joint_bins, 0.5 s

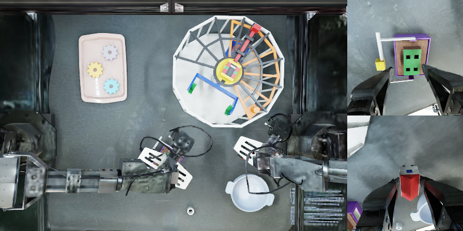R joints 4 -13 51 0 49 126, -25 -237 64, 0 2 -100, -52 -85 -2, 30. L joints -6 24 -2 0 68 -65, -55 23 82, 0 0 -100, -53 -85 0, 49. Camera 113 0 897, -3 -1 -100, 0 -100 1

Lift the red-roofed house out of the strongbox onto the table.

128 135 133 127 116 129 81 128 128 129 128 127 128 198
